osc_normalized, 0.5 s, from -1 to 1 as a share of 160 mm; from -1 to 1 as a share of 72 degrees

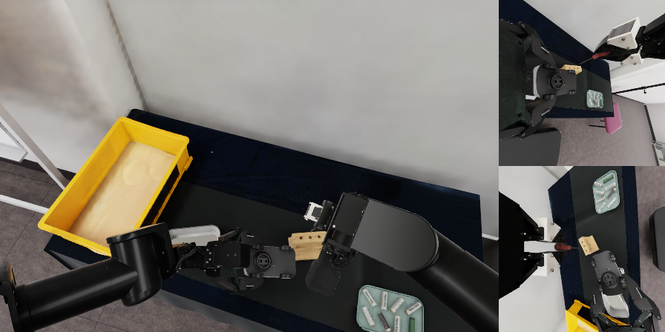R 580 -42 251, 44 8 -89, 7 99 12, 21. L 445 70 192, 38 -63 -68, -93 -29 -24, 76. Camera 179 20 1058, 51 17 -84, 31 -95 0

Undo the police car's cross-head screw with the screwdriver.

[-0.475, -0.051, 0.294, 0.117, 0.008, -0.129, 1.00, 0.000, 0.000, 0.000, 0.000, 0.000, 0.000, 0.14]
